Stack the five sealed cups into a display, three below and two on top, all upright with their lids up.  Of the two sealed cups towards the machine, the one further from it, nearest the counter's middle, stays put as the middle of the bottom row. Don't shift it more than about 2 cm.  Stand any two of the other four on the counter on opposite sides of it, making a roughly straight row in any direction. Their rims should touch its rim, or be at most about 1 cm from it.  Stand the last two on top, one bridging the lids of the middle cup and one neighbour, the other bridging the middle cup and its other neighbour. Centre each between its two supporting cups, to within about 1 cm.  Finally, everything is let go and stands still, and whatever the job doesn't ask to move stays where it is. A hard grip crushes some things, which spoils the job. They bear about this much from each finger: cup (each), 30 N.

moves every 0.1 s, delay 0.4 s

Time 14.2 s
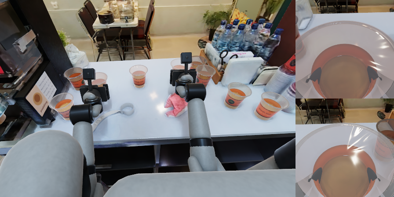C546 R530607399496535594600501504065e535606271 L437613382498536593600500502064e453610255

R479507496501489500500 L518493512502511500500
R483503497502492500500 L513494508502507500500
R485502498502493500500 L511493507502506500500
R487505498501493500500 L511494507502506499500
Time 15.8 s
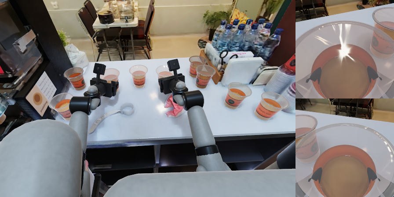C546 R514613394468535588594500534065e542608267 L449615392529536589595500469064e444604263

R498498500 L503497501
R498498500 L501497501
R498499500
hold
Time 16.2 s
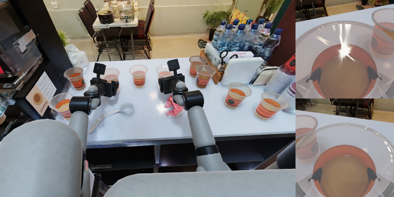C546 R514613394468535588594500534065e543608267 L449615392529536589595500469064e444604263

hold
hold
R495502510 L505501510
R491504520 L510502520
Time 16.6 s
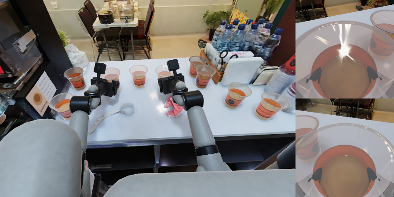C546 R514613394467534588594500534065e542608268 L450614393530536589595499468064e444604264

R490506527 L513503527
R493501527 L510503526
R495498523 L507501522
R497502517 L505505516
R501507513 L503509512
R501509510 L504509510
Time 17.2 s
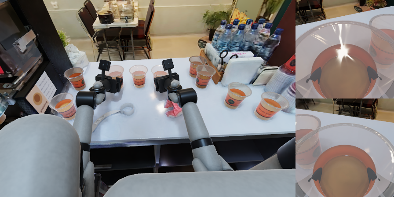C546 R508616400465535587593501537065e541606273 L454615400531535588594499467064e445602270

R502507509 L503509508
R503501506 L501504505
R504501504 L499505502
R504504502 L499507501
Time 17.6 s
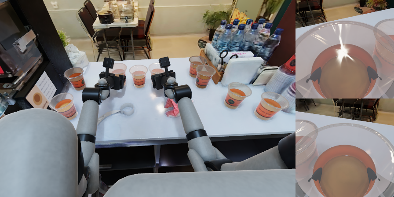C546 R505618406465534587593501537065e538602279 L457617406531535588594499467064e447600275

R505506502 L499510501
R505509501 L499512500
R505508501 L500510500
R504505501 L500507500
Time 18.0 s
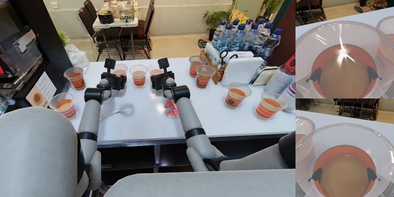C546 R505620408465534587593501537065e538601280 L457618407531535588594499467064e448600277

R504504501 L500505499
R505504500 L500504499
R505504500 L500504499
R505504500 L500504499
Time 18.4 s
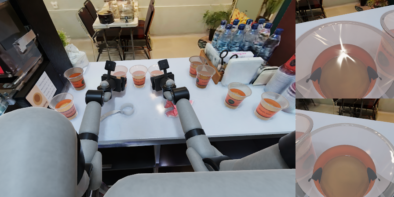C546 R505621408465533587593501537065e538601280 L457621407531535588595499467064e448600277

R505504500 L500504499
R504504500 L500504499
R502503500 L499503499
R501502500 L499502500
R501502500 L499502500
R501502500
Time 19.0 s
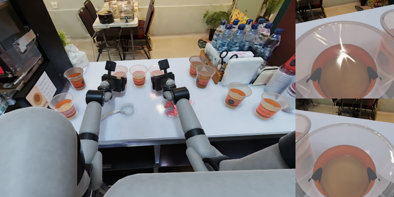C546 R505621408466533588593501536065e538601280 L457621407531535588595500467064e449600277

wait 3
R501501499499500499521 L500500500500500500521
R501501499499500500521 L500500500500500500521
R500500500500500500514 L500500500499500500514
R499498500
hold
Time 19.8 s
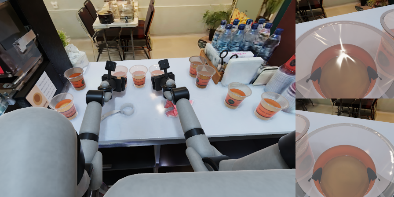C546 R506621408466534588593501536068e537601280 L457621407530535589595500468068e449600277

hold
hold
R503497490 L497499494
R507495480 L495497488
